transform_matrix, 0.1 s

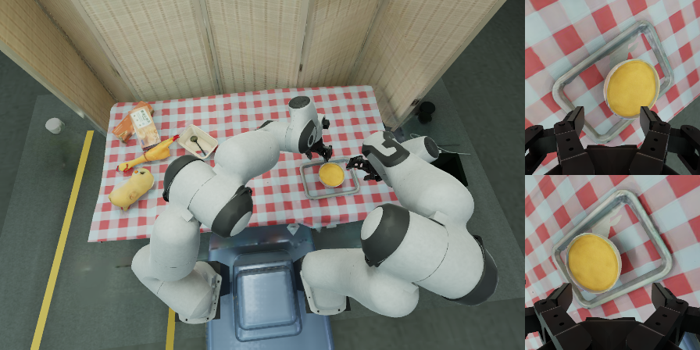R 366 -410 149, 16 34 -93, -42 -83 -37, 85. L 442 -262 150, -17 -34 -93, -43 -82 38, 60. Camera -23 -8 1141, 38 -2 -93, -6 -100 0
right matrix: 0.894 -0.420 0.158 0.366 -0.449 -0.827 0.338 -0.410 -0.012 -0.373 -0.928 0.149; gripper: 0.085
left matrix: 0.889 -0.426 -0.170 0.442 -0.458 -0.823 -0.337 -0.262 0.003 0.377 -0.926 0.150; gripper: 0.060

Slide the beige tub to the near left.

right matrix: 0.891 -0.418 0.174 0.367 -0.453 -0.827 0.334 -0.406 0.004 -0.376 -0.927 0.153
left matrix: 0.891 -0.422 -0.166 0.441 -0.453 -0.828 -0.329 -0.262 0.001 0.368 -0.930 0.150
